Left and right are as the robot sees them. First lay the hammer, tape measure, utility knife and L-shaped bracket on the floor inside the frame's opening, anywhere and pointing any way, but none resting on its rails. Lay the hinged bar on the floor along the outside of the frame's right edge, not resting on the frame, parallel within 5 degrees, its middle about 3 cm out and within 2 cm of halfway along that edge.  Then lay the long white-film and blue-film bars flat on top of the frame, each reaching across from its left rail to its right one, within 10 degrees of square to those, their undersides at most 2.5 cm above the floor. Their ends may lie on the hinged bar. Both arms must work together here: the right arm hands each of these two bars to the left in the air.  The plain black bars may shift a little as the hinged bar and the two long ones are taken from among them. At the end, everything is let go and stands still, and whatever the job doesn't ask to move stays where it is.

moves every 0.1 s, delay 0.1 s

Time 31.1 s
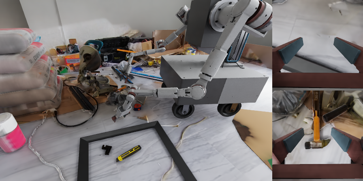C528 R461659587467587464426500567070e571577640 L472667458476585546587497550078e573575395

L550495578505532502500e492498512
L551494568505530502500e492498512
L548494557505526502500e493498511
L541495545505522502500e494498509
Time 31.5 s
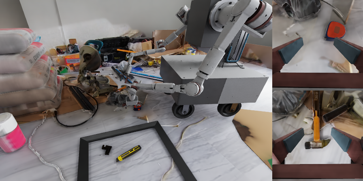C528 R461659587467587464426500567070e571577640 L496665491500580560600499502078e569574401

L530495532504516501500e495498507
L517497517502508501500e498499504
L506499506e500500500
hold
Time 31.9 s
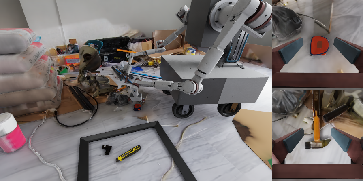C528 R461659587467587464426500567070e571577640 L502664498506579562600500491078e567574403

hold
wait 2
L501506499
L502511499500501500500
L502513500
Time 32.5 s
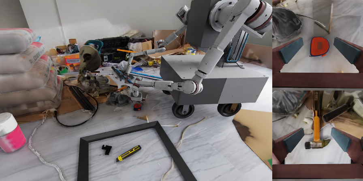C528 R461659587467587464426500567070e571577640 L503666497506579561599501489078e567574403

L502514500
L502508500
L501508500
L500512500
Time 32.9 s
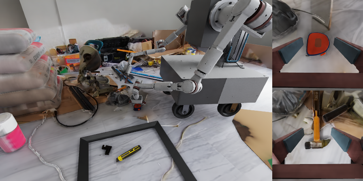C528 R461659587467587464426500567070e571577640 L503671497506579561599501489078e567574406

L500514500
Re501500501 L500508500e494496505
L500508500
L500507499
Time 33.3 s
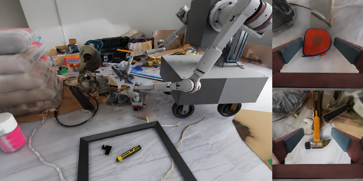C528 R461659587467587464426500567070e571577640 L503675498506578562599500489078e566574408

L500502501500501500460
L500500500500501500460
L500500500499500500460
L500500500500500500460
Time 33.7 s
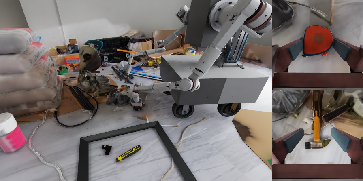C528 R461659587467587464426500567070e571577640 L504677497507579561599500489066e566573409

L500500500500500500460
L500500500500500500460
L500491500
L499482499
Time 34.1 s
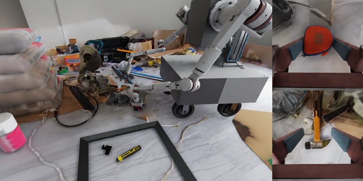C528 R461659587467587463426500567070e571577640 L504675498507579561599500488066e566573407

L500471500
L500463500
L500469500
L500477499
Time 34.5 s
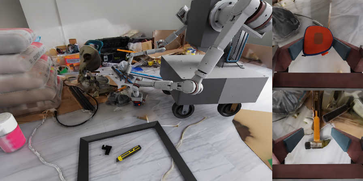C528 R461659587467587463426500567070e571577640 L503660498507578562599500489066e567573401

L500488499e504503499
L500497499e504504503
hold
hold
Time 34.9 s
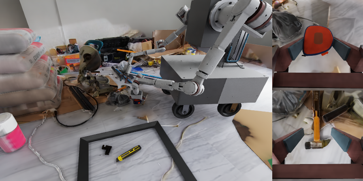C528 R461659587467587463426500567070e571577640 L503659496507579561599500489066e568573399

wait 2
L497502494500499499490e500500499
L490506476500496499490e504501493
L481510452499493499490e510503484
L477513431499490499490e514504478
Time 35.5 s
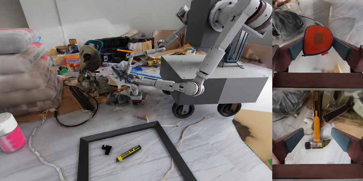C528 R461659587467587463426500567070e571577640 L499660488504579562600500493066e570574396

L476515414500487499490e519504473
L479516402500486499490e521503471
L483513395500485499490e522502471
L490510397500486500490e522501472
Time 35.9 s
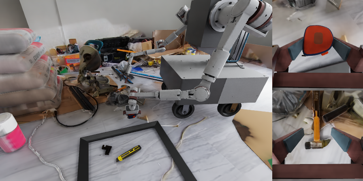C528 R461659587467587463426500567070e571577640 L490667441492579561599498516066e579575384

L496507403500487501490e522500474
L500504417499488501490e519499479
L502502437499491501490e515499484
L501500462500495501490e508499491
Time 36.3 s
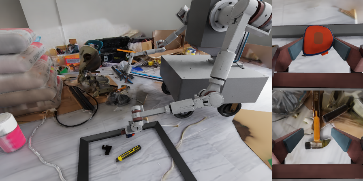C528 R461659587467587463426500567070e571577640 L490669409481579558595500531066e585575376

L501500486e503499497
L500500498
hold
hold
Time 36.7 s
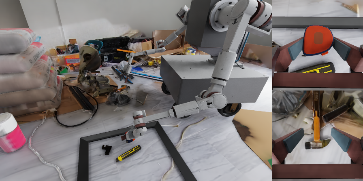C528 R461659587467587463426500567070e571577640 L490669407480579558595500532066e586574375

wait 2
L500506500
L500512499
L500511500
L500512500
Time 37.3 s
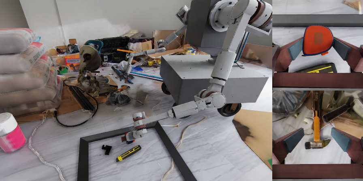C528 R461659587467587463426500567070e571577640 L491673406481579558595500532066e585574376

L500513500499500500490
L500511500
L500506500500500500514
L499501500500500500513
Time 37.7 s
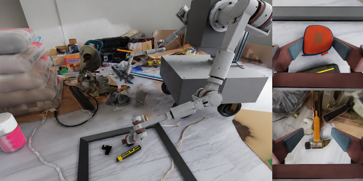C528 R461659587467587463426500567070e571577640 L490677406480579558595500532067e583574377

L500500500500500500511
L500500500500500500505
hold
hold
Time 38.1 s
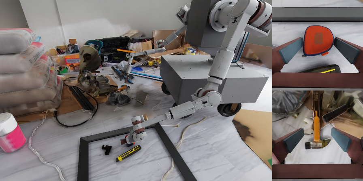C528 R461659587467587463426500567070e571577640 L490677406480579558595500532077e583574377

hold
L500490501
L500479500
L499467500
L501459499
L500455499500501501495
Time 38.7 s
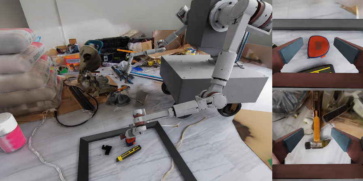C528 R461659587467587463426500567070e571577640 L490663408480579559595500532077e588574373

L499455499500501501495
L499464499500500501494
L500474499
L500487500
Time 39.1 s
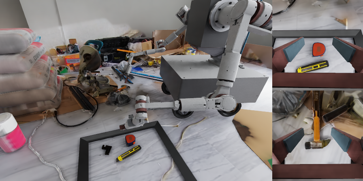C528 R461659587467587463426500567070e571577640 L490647408480579558595501531072e592574369

L500497500
hold
hold
R500506500500501501487
R500512499500501501487
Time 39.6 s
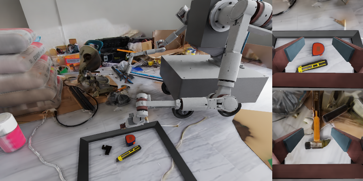C528 R459658587465586464427499568067e571577640 L490647407480579558595501531072e593573368

R502513498500500500491
R502513498500500500491
R501514499500500500492
R501514499500500499494
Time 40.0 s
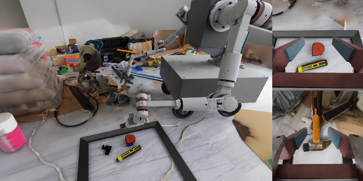C528 R460666587466587464427499568050e572578637 L490647407480579558595501531072e593573368

R501514498
R500514499
R501511499
R501511499
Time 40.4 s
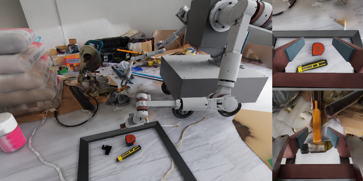C528 R461671586466587464427500568050e571579635 L490647407480579558595501531072e593573368

R500513500
R500513500
R500507499500500500460
R501502499500500500460
